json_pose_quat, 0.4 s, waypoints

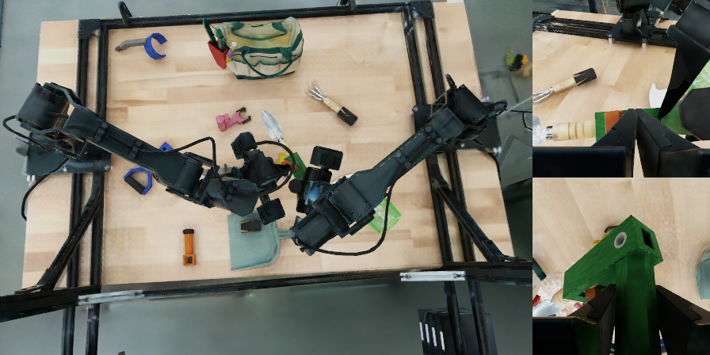R -157 -74 152, 41 31 -86, -90 29 -33, 25. L -127 -38 184, 30 -83 -47, -95 -32 -5, 0. Camera -319 11 986, 22 -1 -98, -6 -100 -1
{"right": {"position": [-0.157, -0.074, 0.152], "rotation": [0.267, -0.595, 0.758, -0.006], "gripper": 0.025}, "left": {"position": [-0.127, -0.038, 0.184], "rotation": [0.283, 0.686, -0.512, 0.432], "gripper": 0.000}}

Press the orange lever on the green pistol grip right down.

{"right": {"position": [-0.156, -0.074, 0.152], "rotation": [0.267, -0.594, 0.759, -0.007], "gripper": 0.000}, "left": {"position": [-0.098, -0.032, 0.172], "rotation": [0.282, 0.686, -0.512, 0.434]}}
